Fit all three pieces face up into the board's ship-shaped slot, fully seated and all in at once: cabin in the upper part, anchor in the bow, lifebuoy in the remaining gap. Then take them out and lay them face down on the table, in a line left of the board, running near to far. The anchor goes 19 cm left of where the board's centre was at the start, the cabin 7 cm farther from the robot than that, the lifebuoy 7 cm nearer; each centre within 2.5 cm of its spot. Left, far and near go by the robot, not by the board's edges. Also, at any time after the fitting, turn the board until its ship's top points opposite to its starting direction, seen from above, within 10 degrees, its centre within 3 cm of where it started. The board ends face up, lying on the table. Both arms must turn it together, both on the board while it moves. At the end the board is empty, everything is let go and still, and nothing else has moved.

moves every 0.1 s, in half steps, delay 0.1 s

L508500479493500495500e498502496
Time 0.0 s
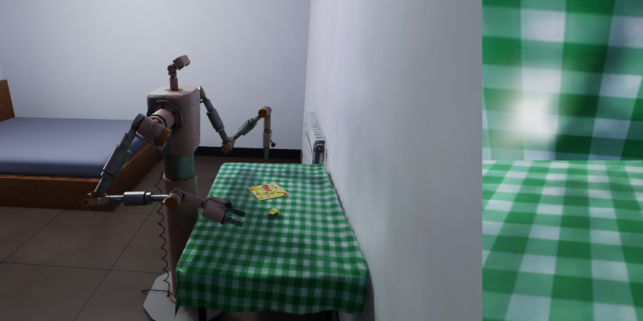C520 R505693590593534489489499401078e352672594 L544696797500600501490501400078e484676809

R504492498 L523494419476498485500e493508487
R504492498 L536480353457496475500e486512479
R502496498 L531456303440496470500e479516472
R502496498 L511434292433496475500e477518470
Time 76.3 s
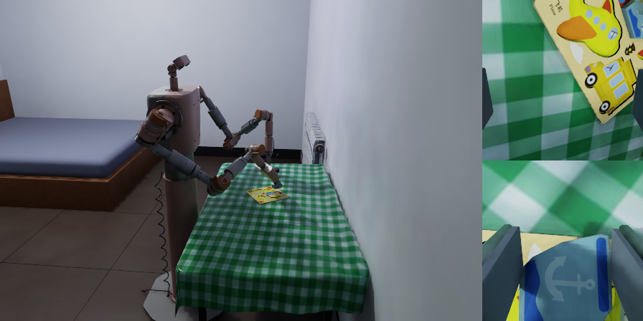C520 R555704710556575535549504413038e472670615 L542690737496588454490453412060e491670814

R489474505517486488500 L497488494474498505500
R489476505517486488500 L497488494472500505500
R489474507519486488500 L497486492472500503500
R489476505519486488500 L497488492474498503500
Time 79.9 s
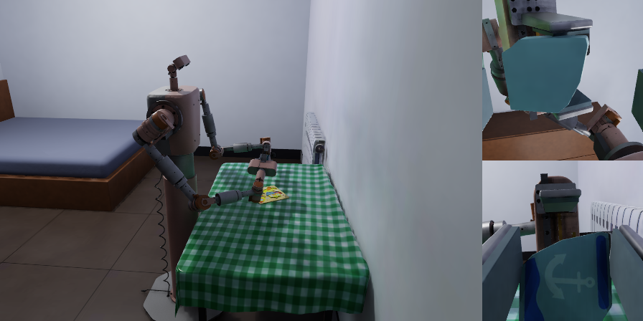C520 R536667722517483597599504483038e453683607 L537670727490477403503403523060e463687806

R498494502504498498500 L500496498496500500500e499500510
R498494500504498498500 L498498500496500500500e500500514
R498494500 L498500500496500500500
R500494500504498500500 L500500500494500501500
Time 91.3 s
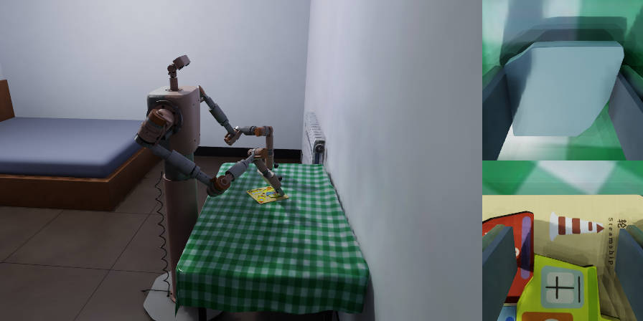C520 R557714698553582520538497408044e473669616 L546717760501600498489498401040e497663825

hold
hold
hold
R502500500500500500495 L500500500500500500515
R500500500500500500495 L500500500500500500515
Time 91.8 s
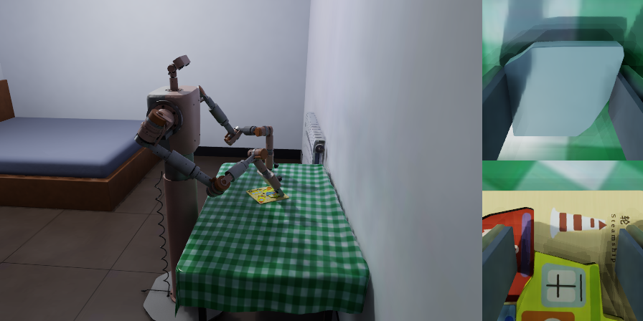C520 R557714698553582520538497408041e473669616 L546717760501600498489498401049e497663825

R500500500500500500492 L500500500500500500505
R500500500500500500492
R500500500500500500492
R500500500500500500492
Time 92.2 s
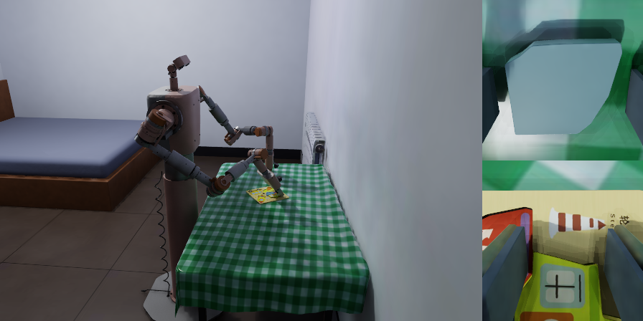C520 R557714697553582520538497407031e473669616 L546717760501600498489498401055e497663825

R500500500500500500492
R500500500500500500492
R500500500500500500492
R500500500500500500495
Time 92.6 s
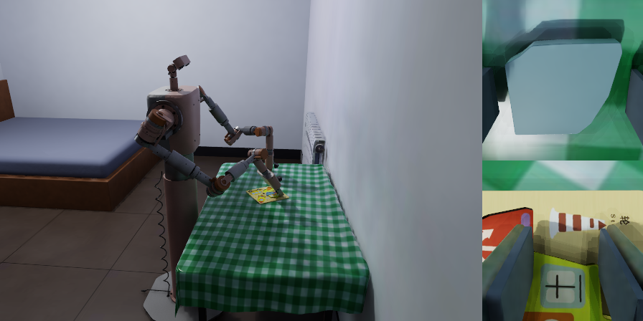C520 R557714697553582520538497407028e473669616 L546717760501600498489498401055e497663825

R500500500500500502506
R500498500 L500488500
R500494500 L500476500
R500494500 L500472500
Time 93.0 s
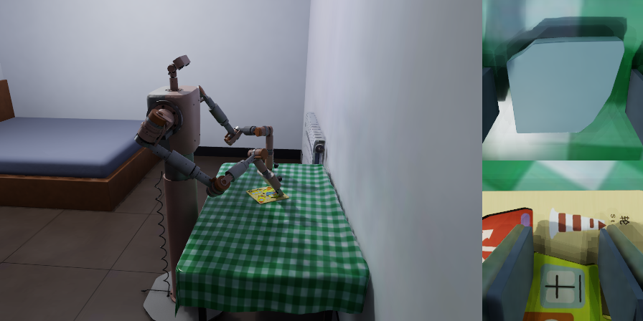C520 R557714697553583519538498407028e473669616 L545716760501600498489498401055e497662825

R500494500 L502470500
R500494500 L500476500
R500484500 L499480492488500501524
R500474500 L496482484476500503524
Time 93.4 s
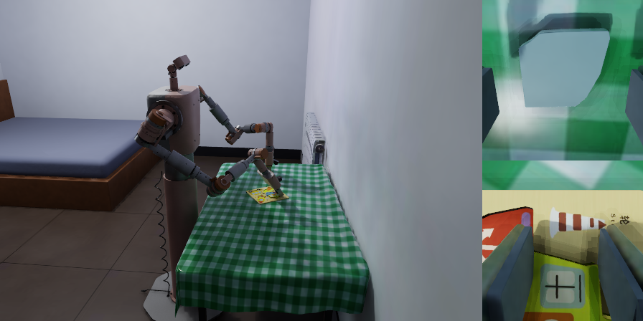C520 R556714697552583518537497407028e473669615 L545710758501600495488495401072e497661826

R502468502 L496480484472500503506
R497470506508494495500 L494480485474500503500
R493472513515486488500 L494478485474498503500
R491474513517486488500 L496480484474498503500
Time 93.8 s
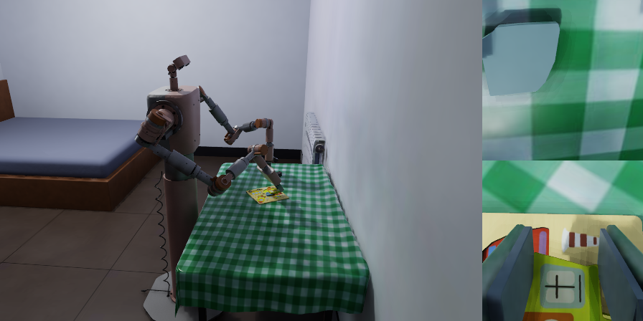C520 R556706700555579526543500410028e473669613 L544706755499597476489476404079e494663830

R489478507515488490500 L496480486474500503500
R489474511515486490500 L496482486474500503500
R489474513515486490500 L496480486474498505500
R495484507509492493500 L497488490484498504500
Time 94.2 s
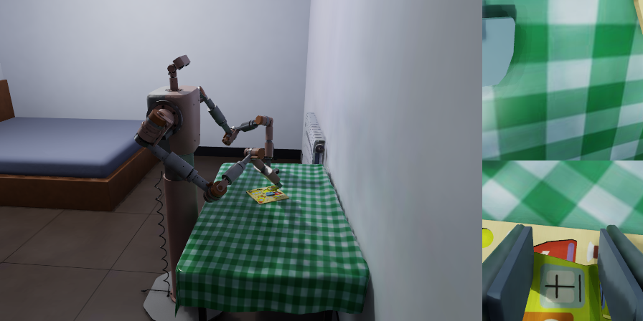C520 R554702702557572540551506414028e470672606 L543702752496591458490458410079e489665833

R493484507511492493500 L497488490484500502500
R491476511515488490500 L496482486478500502500
R491476511515488490500 L496480486474498503500
R495484507510492495500 L497488492482500502500
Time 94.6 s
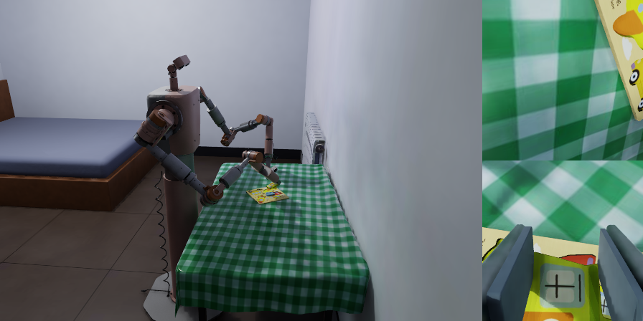C520 R552698704558564550558510419028e467674601 L543699749495583445490445417079e486667835

R493484507510492495500 L497488492484500502500
R491476511513488491500 L496482486478500502500
R489474511515486490500 L496480484476498505500e475520495
R495482507511492493500 L497486490484498504500e481516492
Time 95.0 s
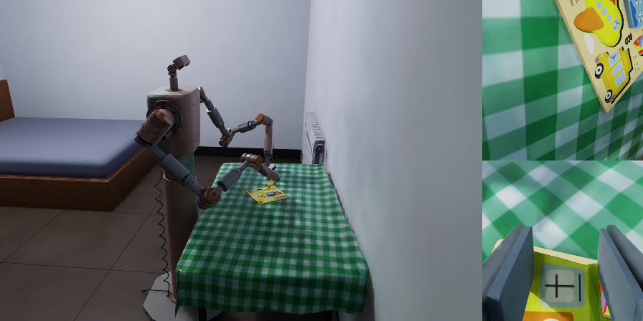C520 R551693706558556560565513425028e464675596 L542696747494575434491434425079e482670836

R495484507511492493500 L497488490482500502500
R489480511513488491500 L496484486476500503500
R489476513515486490500 L496480486474498505500
R493484509510492495500 L497486490484498502500
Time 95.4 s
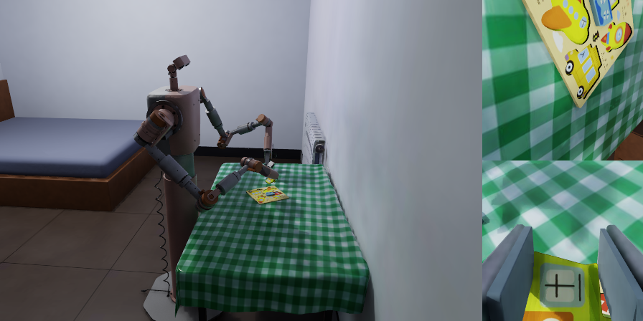C520 R549689709556546570572515432028e462676591 L541693744492564424492423436079e478673835

R495484507510492495500 L497488490484500502500
R493478509513488491500 L496482486478500502500
R491478509515488490500 L496480486476498505500
R496484504510492495500 L497488490484500504500
